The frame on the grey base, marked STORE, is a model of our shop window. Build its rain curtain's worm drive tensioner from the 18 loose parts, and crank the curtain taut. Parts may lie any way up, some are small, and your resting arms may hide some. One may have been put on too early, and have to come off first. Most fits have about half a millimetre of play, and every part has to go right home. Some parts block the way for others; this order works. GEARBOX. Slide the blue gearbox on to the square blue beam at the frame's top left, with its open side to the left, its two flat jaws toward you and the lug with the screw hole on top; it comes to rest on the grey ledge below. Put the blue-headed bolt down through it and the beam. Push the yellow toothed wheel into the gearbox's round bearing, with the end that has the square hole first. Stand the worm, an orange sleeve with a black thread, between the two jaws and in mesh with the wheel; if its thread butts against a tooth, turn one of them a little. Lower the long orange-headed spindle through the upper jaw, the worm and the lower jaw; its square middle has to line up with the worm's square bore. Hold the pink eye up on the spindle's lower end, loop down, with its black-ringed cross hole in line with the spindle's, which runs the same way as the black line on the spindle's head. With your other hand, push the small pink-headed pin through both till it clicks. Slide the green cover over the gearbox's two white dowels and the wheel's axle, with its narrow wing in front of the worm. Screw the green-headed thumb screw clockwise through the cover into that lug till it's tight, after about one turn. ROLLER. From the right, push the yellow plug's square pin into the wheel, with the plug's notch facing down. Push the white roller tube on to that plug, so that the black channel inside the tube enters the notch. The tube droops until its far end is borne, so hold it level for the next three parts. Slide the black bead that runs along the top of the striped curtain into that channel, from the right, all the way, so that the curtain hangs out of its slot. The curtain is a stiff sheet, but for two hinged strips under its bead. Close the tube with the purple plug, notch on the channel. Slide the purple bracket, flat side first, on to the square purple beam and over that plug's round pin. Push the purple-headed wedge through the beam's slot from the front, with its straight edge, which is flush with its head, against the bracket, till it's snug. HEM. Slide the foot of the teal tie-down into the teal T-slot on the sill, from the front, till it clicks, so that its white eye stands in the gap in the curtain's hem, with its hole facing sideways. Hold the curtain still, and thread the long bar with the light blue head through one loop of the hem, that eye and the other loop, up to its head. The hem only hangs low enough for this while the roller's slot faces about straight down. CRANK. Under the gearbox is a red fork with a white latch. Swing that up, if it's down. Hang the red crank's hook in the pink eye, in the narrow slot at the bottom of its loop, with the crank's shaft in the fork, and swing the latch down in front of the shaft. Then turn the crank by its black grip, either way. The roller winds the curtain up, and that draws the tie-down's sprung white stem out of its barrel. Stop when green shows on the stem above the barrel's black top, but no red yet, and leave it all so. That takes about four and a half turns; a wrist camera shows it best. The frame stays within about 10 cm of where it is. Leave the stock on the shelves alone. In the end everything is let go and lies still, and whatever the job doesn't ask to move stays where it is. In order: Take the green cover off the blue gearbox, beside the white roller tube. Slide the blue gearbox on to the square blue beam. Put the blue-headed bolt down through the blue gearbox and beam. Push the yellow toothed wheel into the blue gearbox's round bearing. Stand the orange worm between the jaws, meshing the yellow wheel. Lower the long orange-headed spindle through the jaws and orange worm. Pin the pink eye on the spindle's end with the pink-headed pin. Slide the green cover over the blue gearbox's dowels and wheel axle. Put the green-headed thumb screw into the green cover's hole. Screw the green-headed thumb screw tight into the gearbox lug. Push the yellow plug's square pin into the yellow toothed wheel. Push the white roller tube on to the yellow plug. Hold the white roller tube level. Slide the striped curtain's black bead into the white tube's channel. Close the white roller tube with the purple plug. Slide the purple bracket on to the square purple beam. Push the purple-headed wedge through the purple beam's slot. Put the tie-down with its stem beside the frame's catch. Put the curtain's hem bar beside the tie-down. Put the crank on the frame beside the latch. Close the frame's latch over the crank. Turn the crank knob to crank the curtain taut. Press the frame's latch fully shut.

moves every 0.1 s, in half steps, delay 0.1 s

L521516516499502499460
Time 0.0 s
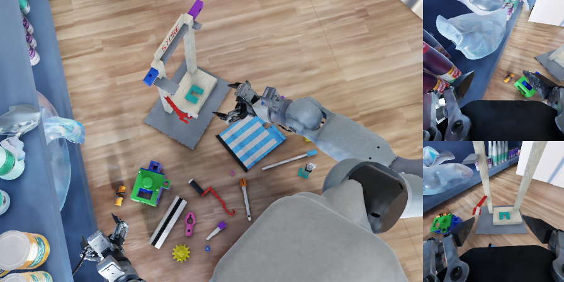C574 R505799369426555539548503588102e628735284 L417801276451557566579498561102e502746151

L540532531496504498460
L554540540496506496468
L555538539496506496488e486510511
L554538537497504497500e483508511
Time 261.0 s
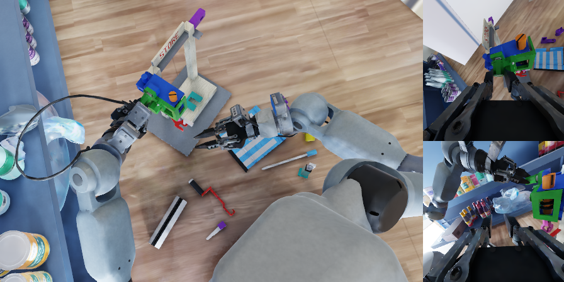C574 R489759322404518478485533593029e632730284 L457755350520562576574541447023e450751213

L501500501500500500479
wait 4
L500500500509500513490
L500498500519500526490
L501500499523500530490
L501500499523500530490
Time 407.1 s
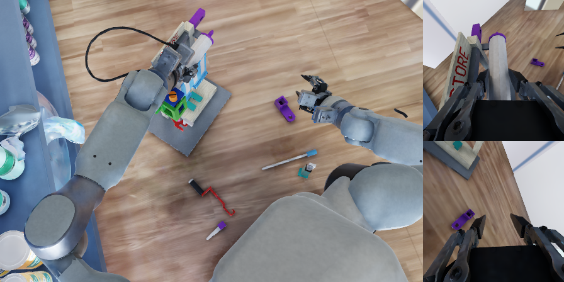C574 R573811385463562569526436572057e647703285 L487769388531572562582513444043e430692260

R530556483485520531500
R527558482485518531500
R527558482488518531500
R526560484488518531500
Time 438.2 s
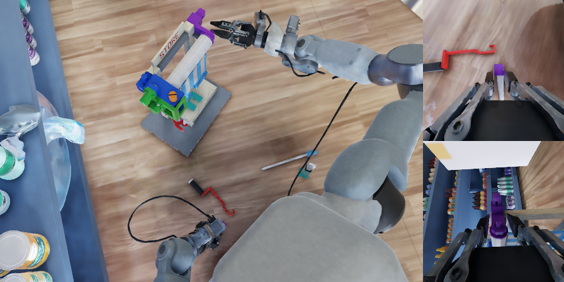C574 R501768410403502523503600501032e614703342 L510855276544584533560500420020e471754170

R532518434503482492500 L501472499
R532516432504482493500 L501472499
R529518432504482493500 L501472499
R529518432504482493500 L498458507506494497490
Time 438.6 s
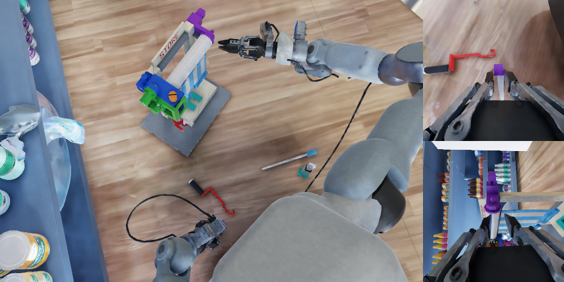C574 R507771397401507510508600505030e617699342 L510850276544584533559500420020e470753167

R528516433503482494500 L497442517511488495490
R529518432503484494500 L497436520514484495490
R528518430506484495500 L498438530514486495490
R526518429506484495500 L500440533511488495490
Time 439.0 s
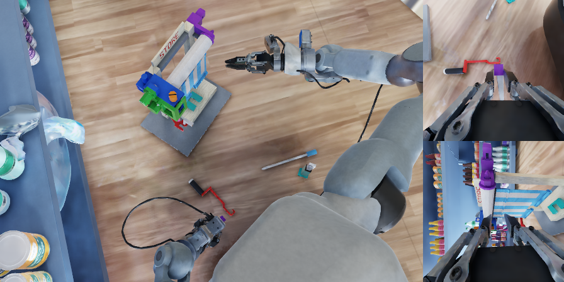C574 R512775383401511498511599510030e620695341 L510839281543579544566505425020e471751163

R525516430503484494500 L496440539513488496490
R525516430503484494500 L499442542513488496490
R522516430504484496500 L501446545510488496490
R521518428504484496500 L503446547510490496490
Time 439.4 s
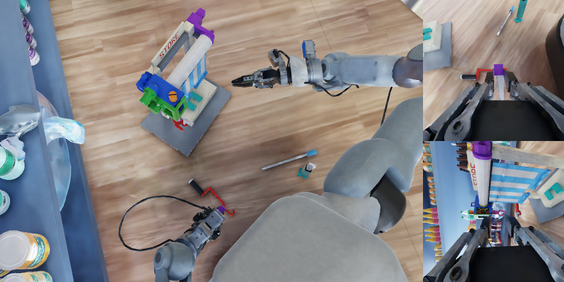C574 R517778369402515487513598514030e621692340 L509828289541574553572509432020e474751161

R521518428504484496500 L500444547513492496490
R521516428506484495500 L497446547511492498490
R518516428506484495500 L498448548510490496490
R515518428507482496500 L498444548513490496490
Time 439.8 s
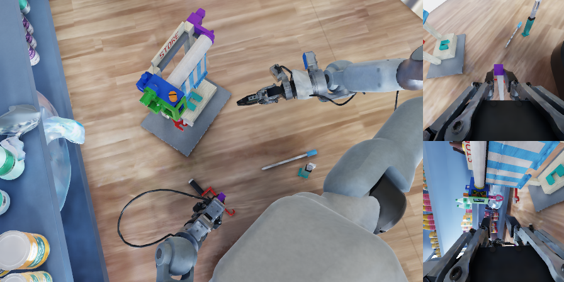C574 R520781355405519477514597520030e622690340 L509818298539569561577512437020e477753163

R514520427507482496500 L496444545513492496490
R512518428507482496500 L499444542513492496490
R509518428507482496500 L493442528514492495490
R504518428507482496500 L490440512517490495490
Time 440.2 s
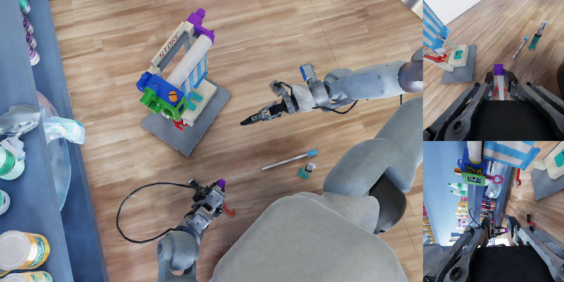C574 R522785340409523465513595528030e623689339 L509807307538562569580516442020e480753164

R502520426509482495500 L486444502517490495490
R495520428509480495500 L494466497510494496490
R489518430509480495500e504510493 L494488497
R483514441509482497500e503514494
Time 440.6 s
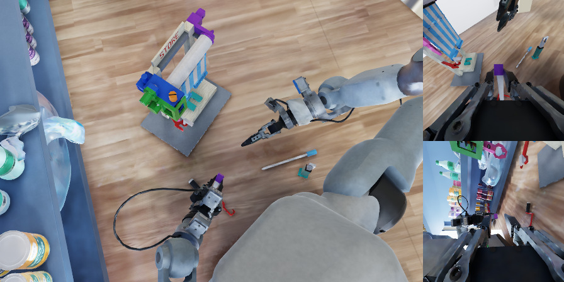C574 R522790325416530454513592536030e623689339 L507800307536556575583518447020e482752160

R487506460506488500500
R487508471504490499500
R481508477506490497500
R479506478506490497500
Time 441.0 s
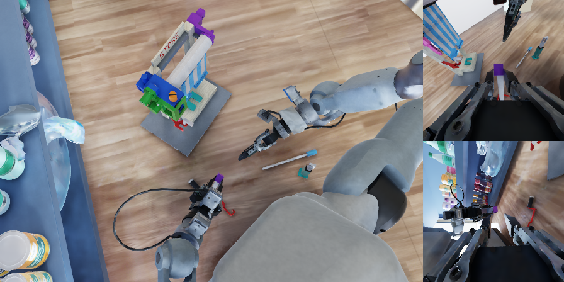C574 R519793318421533449512591541030e623691339 L507800307535555575583518447020e482752160

R481502482506492500500
R485502487503494500500
R489502488503494500500
R490502490504494499500
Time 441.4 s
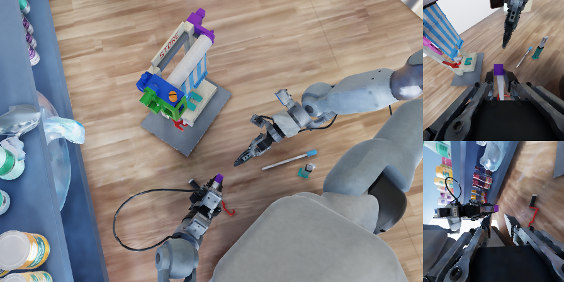C574 R517794315424535446510589544030e622693339 L507800307535555575583518448020e482752160

R489502491
R488502490503496500500
R492502491
R494498497
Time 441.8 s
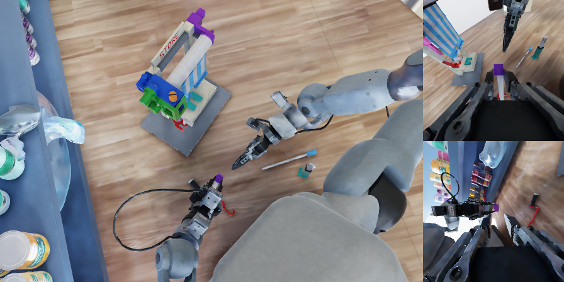C574 R515795312426537444510588546030e622694339 L507800307535555575583518448020e482752160

hold
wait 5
R482510490497498503500
R467516479494498503500
R465516478493498504500
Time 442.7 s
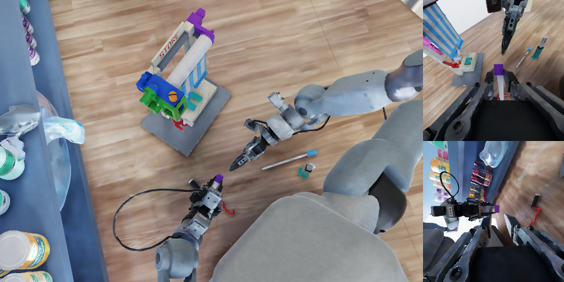C574 R512796310426535443508589544030e620697339 L507800307535555575583518448020e482752160

R475514485
R479512487
R482510487
R490504490
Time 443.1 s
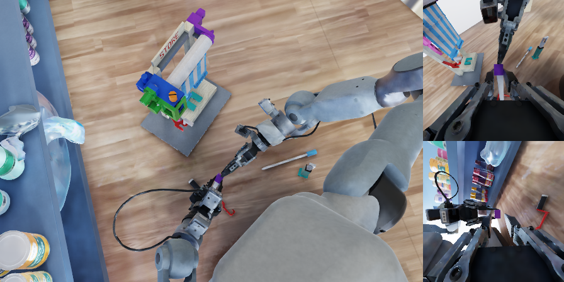C574 R507798308426533442507590543030e618703339 L507800307535555575583518448020e482752160

R493504490
R492506491
R489506488
R489506488
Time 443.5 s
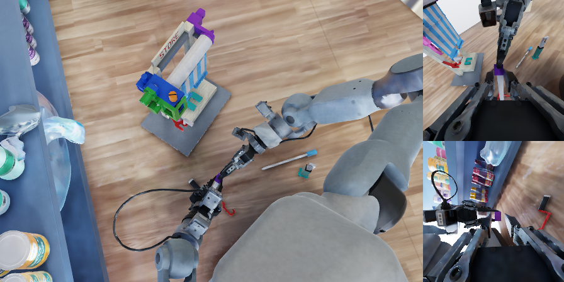C574 R505799306426533442507590543030e617704339 L507800307535555575583518448020e482752160

R489506488
R493504490
R497502494
hold
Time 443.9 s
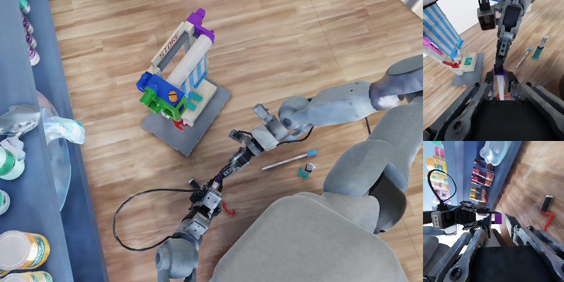C574 R503800305426533442507590543030e617706339 L507800307535555575583518448020e482752160

hold
hold
R500500497500500500470
R501500499500500500470
R501500499500500500480
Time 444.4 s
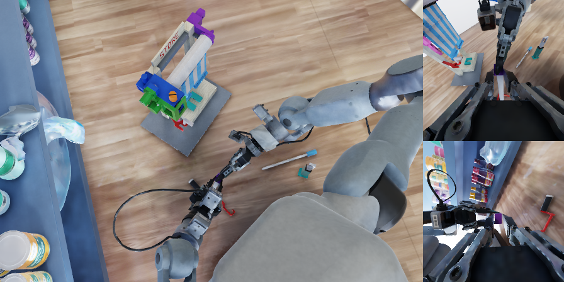C574 R503800305426533442507590543014e617706339 L507800307536555575583518448020e482752160

R501500499500500500487
R500500500500500500487
R500500500500500500487
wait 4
L500500500500500500514
L500500500500500500512
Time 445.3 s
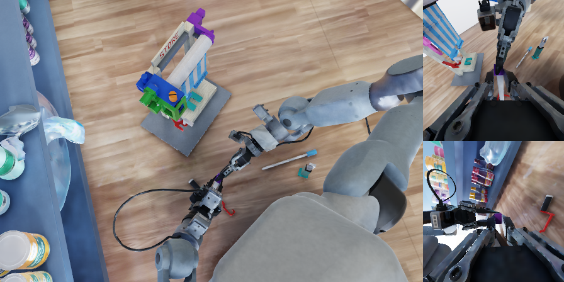C574 R503800305426533442507590543014e617706339 L507800307536555575583518448020e482752160

L500500500500500500510
hold
hold
hold
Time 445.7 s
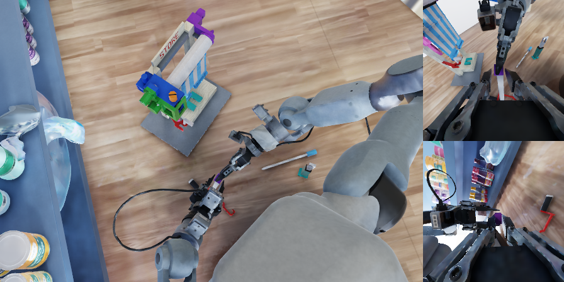C574 R503800305426533442507590543014e617706339 L507800307536555575583518448030e481751158

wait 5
L491486478
L480470458
L476460448
L476458451
L485474470
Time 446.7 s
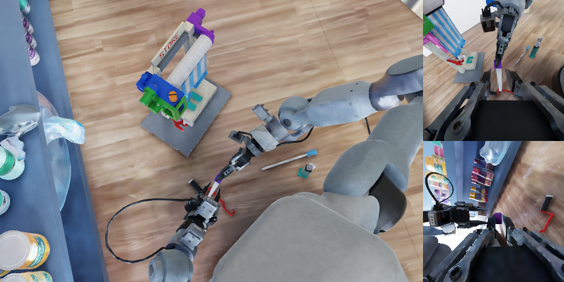C574 R503800305426533442507590543014e617706339 L503794298536556575583518447030e479747152

L495490491
hold
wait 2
L504472537499502496500
L505444575499502493500
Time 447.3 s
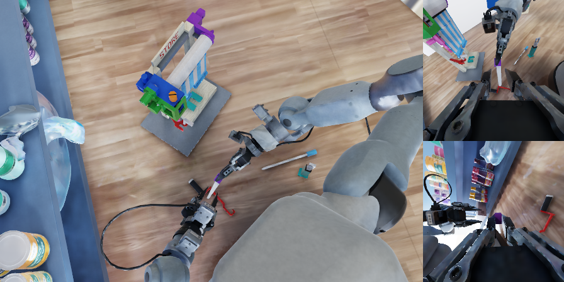C574 R503800305426533442507590543014e617706339 L502792298537557574583516447030e478747154

L500422602502502493500
L500424599500504492500
L496426597500504492500
L490428597500502492500
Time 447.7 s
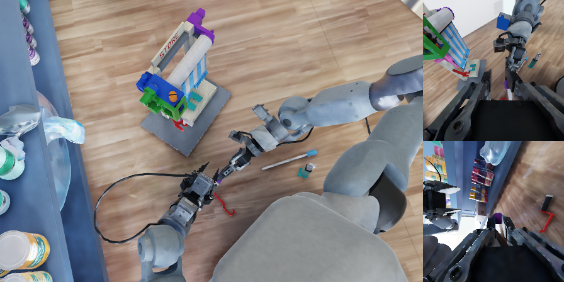C574 R503800305426533442507590543014e617706339 L502777317542555573583510445030e475756174

L487428597499502490500e480522625
L484428597500504489500
L473428597503502486500
L467432594503502483500
